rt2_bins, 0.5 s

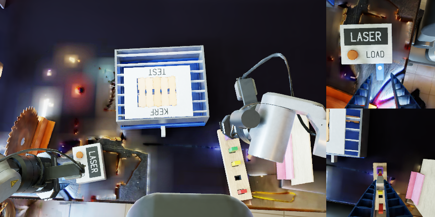R 340 -190 178, 22 4 -97, 19 -98 0, 14. L 209 280 52, 6 -34 -94, -98 -19 0, 35. Camera 134 2 1142, 25 1 -97, 2 -100 0

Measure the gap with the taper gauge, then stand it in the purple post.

0 127 128 120 128 128 128 255 128 128 128 128 128 128 164
